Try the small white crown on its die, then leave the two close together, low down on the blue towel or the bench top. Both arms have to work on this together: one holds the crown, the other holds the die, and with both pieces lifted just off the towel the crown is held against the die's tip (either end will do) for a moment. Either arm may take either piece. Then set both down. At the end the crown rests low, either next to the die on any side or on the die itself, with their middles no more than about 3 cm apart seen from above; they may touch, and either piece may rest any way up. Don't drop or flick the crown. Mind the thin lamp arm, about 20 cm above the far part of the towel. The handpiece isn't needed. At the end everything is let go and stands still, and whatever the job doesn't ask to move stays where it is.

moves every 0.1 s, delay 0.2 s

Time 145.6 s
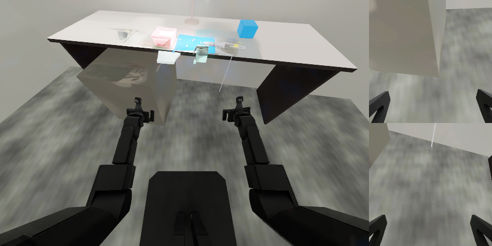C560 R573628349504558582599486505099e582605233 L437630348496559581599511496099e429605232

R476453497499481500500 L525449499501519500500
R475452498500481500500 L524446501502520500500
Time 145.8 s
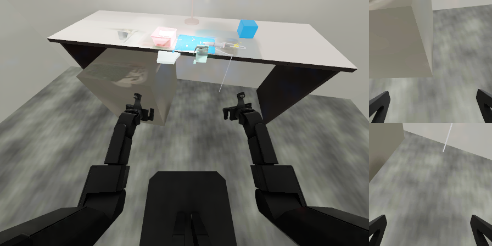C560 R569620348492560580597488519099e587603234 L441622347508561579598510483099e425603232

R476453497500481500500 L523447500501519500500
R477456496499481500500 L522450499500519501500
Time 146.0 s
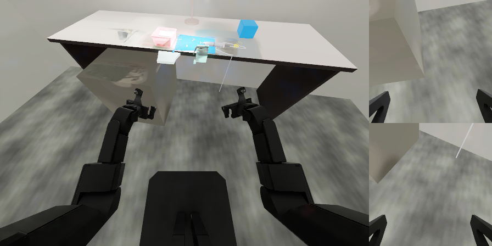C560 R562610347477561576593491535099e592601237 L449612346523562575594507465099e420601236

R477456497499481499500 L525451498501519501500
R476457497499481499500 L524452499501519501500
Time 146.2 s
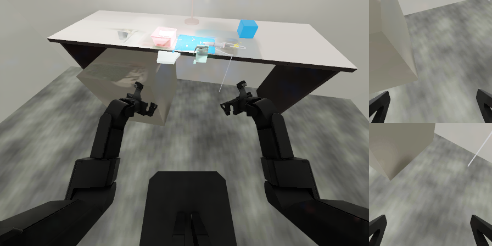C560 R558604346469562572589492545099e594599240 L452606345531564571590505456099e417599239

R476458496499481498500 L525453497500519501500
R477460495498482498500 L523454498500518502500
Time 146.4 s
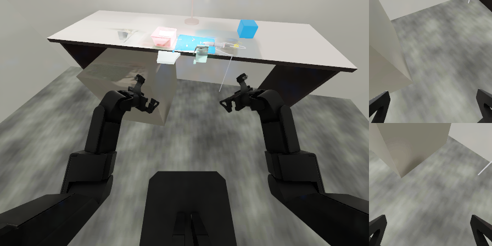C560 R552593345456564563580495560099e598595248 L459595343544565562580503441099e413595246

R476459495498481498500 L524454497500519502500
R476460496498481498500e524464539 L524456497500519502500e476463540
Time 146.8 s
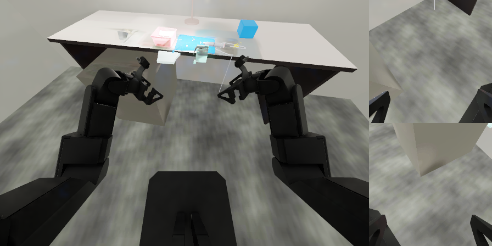C560 R542579342442565548563498578099e602587260 L469580342558566548564500423099e409587259

R479467496497482496500 L521462498499518504500
R477469497496482497500e508458537 L524464498498518502500e493458538
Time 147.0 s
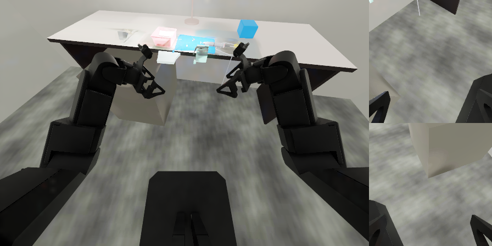C560 R538570341437567539551497586099e607579268 L473572340562568538552501414099e404579267

R485483500497490499500e508469523 L515479500499510501500e492469523
R501500503499499496500 L498495505501501504500
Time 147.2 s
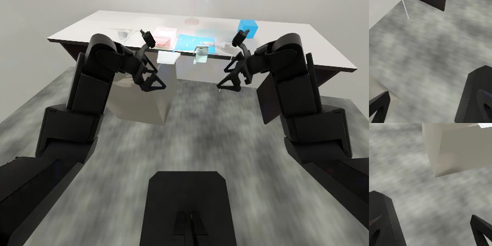C560 R533563339433569529539499592099e608573275 L478564339566569528539500408099e404572274

R506510501498502498500 L494507502
R503508500 L497506501
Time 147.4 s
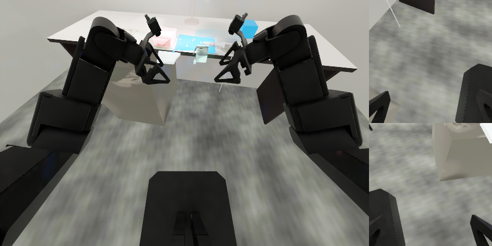C560 R531558339432569525533498594099e609567280 L481559339567570524533501406099e403566279

R503506500 L497505501
R503506500 L497504501
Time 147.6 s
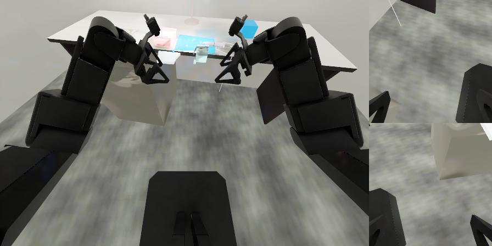C560 R531559339433570525533498594099e609567280 L481559339567570524533501406099e403566279

R502505500 L497504500
R501503500 L498503500
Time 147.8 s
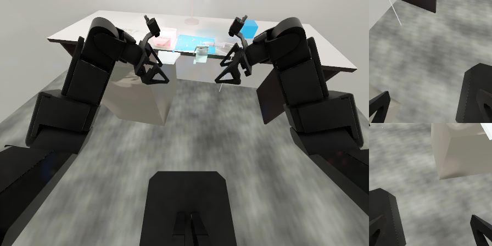C560 R531559339433570525534499594099e609567279 L481560339567570524533501406099e402566279

hold
hold
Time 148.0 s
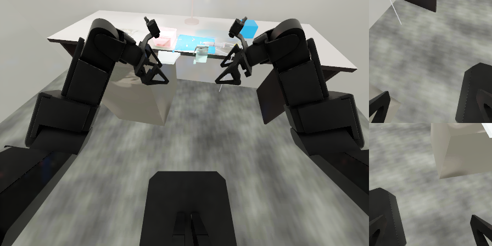C560 R531560339433570525534499594099e609567279 L480560339566571524534501406099e402567279

hold
B505500499
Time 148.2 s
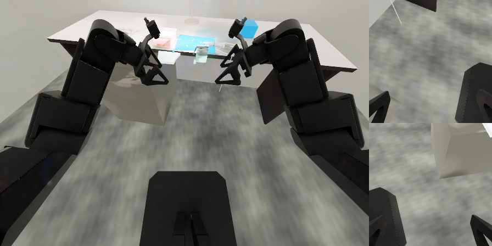C560 R531560339433570525534499594099e609567279 L480560339566571524534501406099e402567279

B510500499
B515499500
B519499500
B520499500
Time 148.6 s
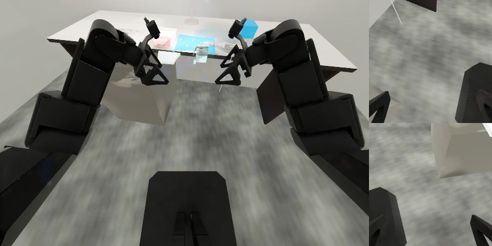C560 R531560339433570525534499594099e609567279 L480560339566571524534501406099e402567279

B520499500
B520499499
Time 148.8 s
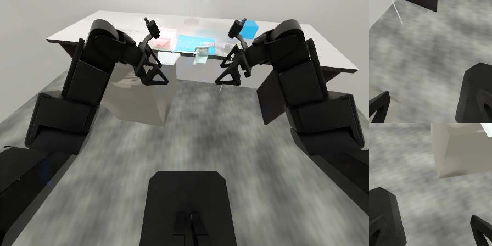C560 R531560339433570525534499594099e609567279 L480560339566571524534501406099e402567279

B520499500
B520499500
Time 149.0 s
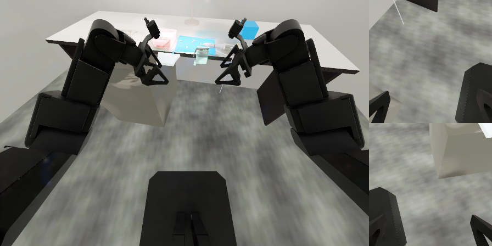C560 R531560339433570525534499594099e609567279 L480560339566571524534501406099e402567279

B521499500
B521499500
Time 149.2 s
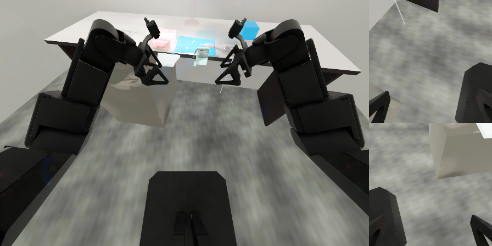C560 R531560339433570525534499594099e609567279 L480560339566571524534501406099e402567279

B521499500
B521499500
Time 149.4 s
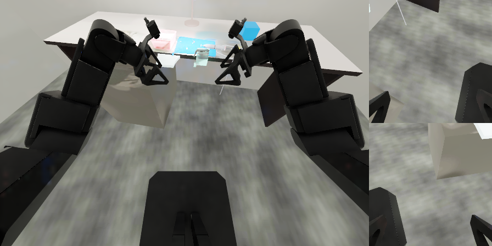C560 R531560339433570525534499594099e609567279 L480560339566571524534501406099e402567279

B520499500
B520498500
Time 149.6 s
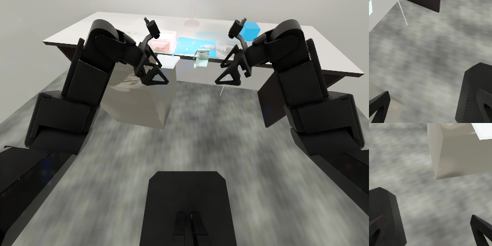C560 R531560339433570525534499594099e609567279 L480560339566571524534501406099e402567279

B520498500
B520498500
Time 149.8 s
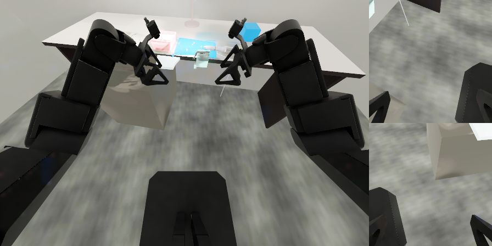C560 R531560339433570525534499594099e609567279 L480560339566571524534501406099e402567279

B520499500
B520499500
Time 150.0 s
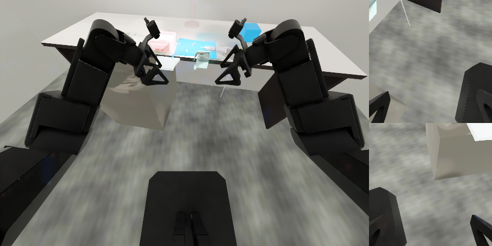C560 R531560339433570525534499594099e609567279 L480560339566571524534501406099e402567279

B521499500
B521499500
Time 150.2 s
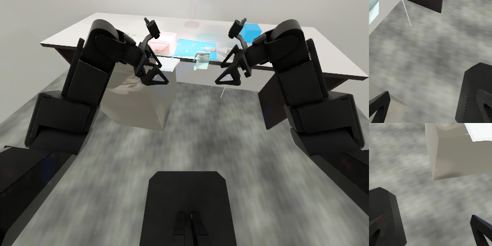C560 R531560339433570525534499594099e609567279 L480560339566571524534501406099e402567279

B521499500
B521499500
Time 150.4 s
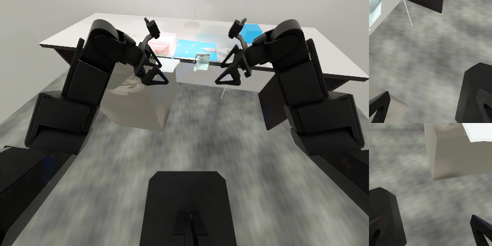C560 R531560339433570525534499594099e609567279 L480560339566571524534501406099e402567279

B520499500
B520499500
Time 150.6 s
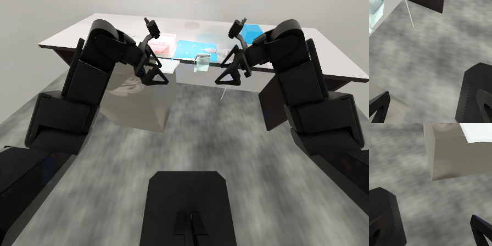C560 R531560339433570525534499594099e609567279 L480560339566571524534501406099e402567279

B520498499
B520498500
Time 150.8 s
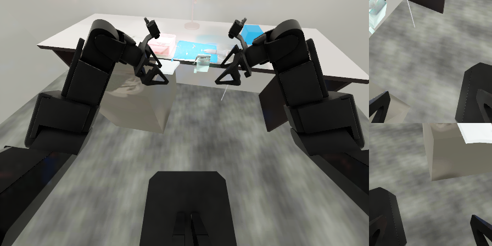C560 R531560339433570525534499594099e609567279 L480560339566571524534501406099e402567279

B520498500
B521499500
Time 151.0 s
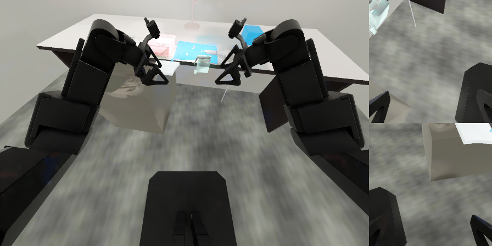C560 R531560339433570525534499594099e609567279 L480560339566571524534501406099e402567279

B521499500
B521499500
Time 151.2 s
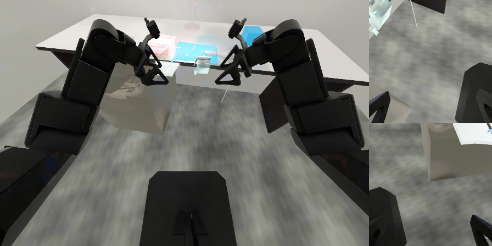C560 R531560339433570525534499594099e609567279 L480560339566571524534501406099e402567279

B521499500
B520499500
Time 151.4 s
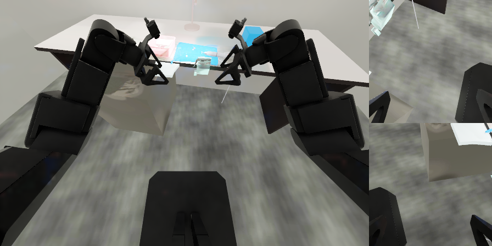C560 R531560339433570525534499594099e609567279 L480560339566571524534501406099e402567279

B520499500
B520499500
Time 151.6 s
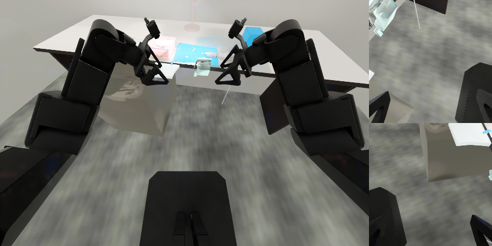C560 R531560339433570525534499594099e609567279 L480560339566571524534501406099e402567279

B520498500
B520498500
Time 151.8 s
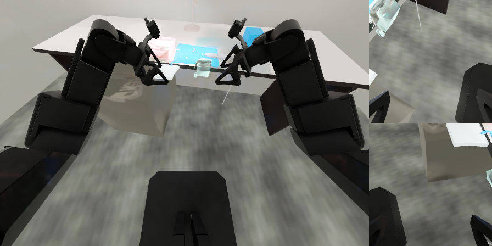C560 R531560339433570525534499594099e609567279 L480560339566571524534501406099e402567279

B520498500
B521499500
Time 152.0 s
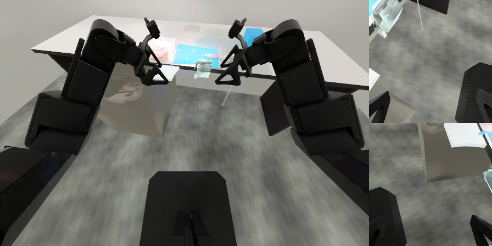C560 R531560339433570525534499594099e609567279 L480560339566571524534501406099e402567279

B521499500
B521499500
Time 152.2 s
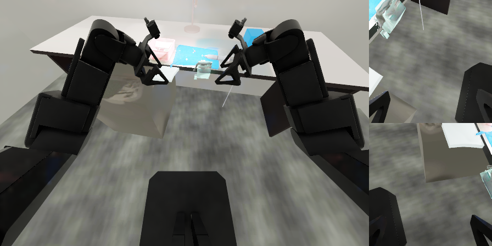C560 R531560339433570525534499594099e609567279 L480560339566571524534501406099e402567279

B521499500
B520499500
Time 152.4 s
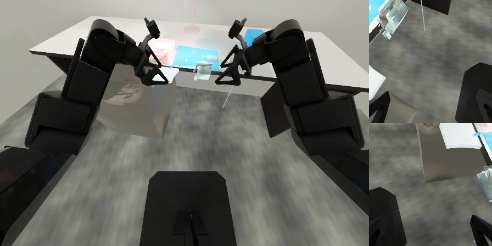C560 R531560339433570525534499594099e609567279 L480560339566571524534501406099e402567279

B520499500
B520499500
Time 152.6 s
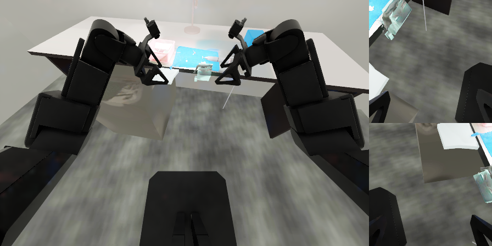C560 R531560339433570525534499594099e609567279 L480560339566571524534501406099e402567279

B520499500
B520498500
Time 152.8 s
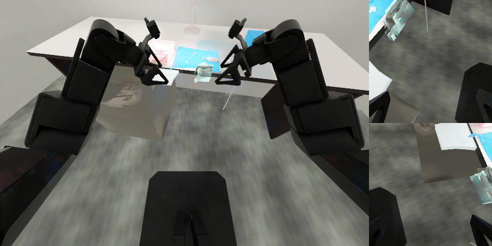C560 R531560339433570525534499594099e609567279 L480560339566571524534501406099e402567279

B520498500
B520498500
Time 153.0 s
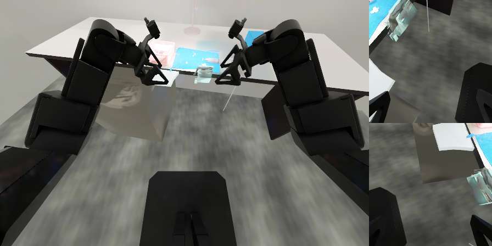C560 R531560339433570525534499594099e610567279 L480560339566571524534501406099e402567279

B521499500
B521499500
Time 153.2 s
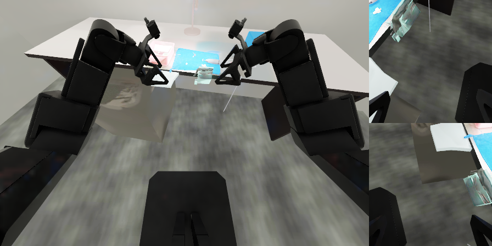C560 R531560339433570525534499594099e609567279 L480560339566571524534501406099e402567279

B521499500
B521499500
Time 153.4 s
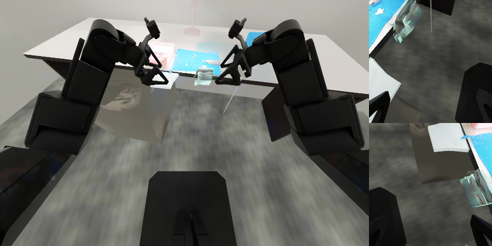C560 R531560339433570525534499594099e609567279 L480560339566571524534501406099e402567279

B520499500
B520499500
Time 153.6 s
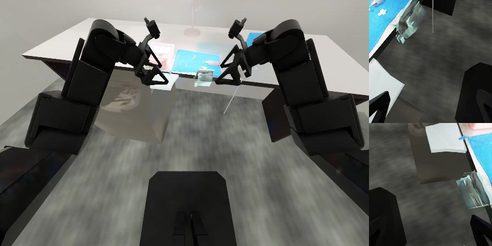C560 R531560339433570525534499594099e609567279 L480560339566571524534501406099e402567279

B520499500
B520499500
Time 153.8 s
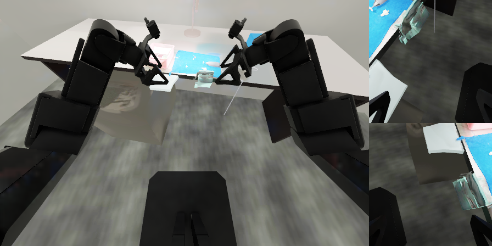C560 R531560339433570525534499594099e609567279 L480560339566571524534501406099e402567279

B520498500
B520498500
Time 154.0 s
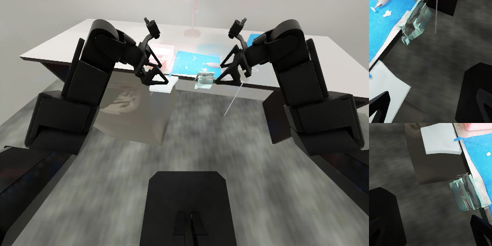C560 R531560339433570525534499594099e609567279 L480560339566571524534501406099e402567279

B521498500
B521499500
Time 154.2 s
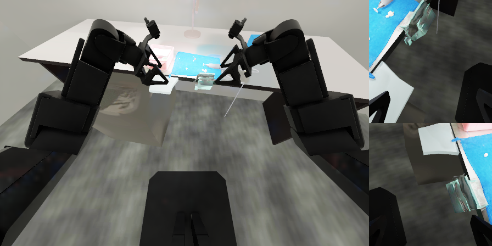C560 R531560339433570525534499594099e609567279 L480560339566571524534501406099e402567279

B521499500
B521499500
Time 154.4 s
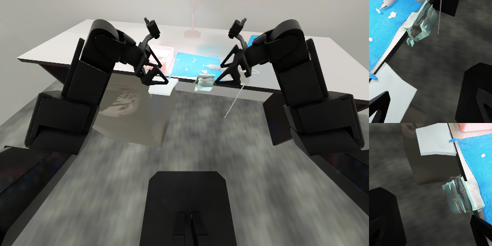C560 R531560339433570525534499594099e609567279 L480560339566571524534501406099e402567279

B520499500
B520499500
